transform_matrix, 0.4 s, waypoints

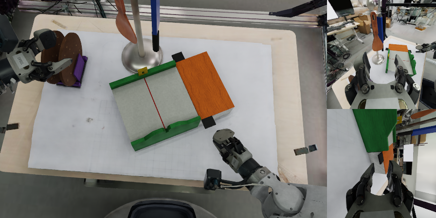R 381 -108 92, 72 62 -31, 40 0 92, 35. L 506 297 330, 60 -79 -12, -80 -60 0, 72. Camera 192 37 906, 31 2 -95, 8 -100 0
right matrix: -0.572 0.397 0.718 0.381 0.781 -0.004 0.625 -0.108 0.251 0.918 -0.307 0.092; gripper: 0.035
left matrix: 0.072 -0.797 0.599 0.506 -0.100 -0.604 -0.791 0.297 0.992 -0.003 -0.123 0.330; gripper: 0.072

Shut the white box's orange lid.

right matrix: -0.573 0.399 0.716 0.380 0.780 -0.003 0.626 -0.108 0.252 0.917 -0.309 0.091; gripper: 0.034
left matrix: 0.070 -0.797 0.600 0.506 -0.098 -0.604 -0.791 0.297 0.993 -0.003 -0.121 0.330
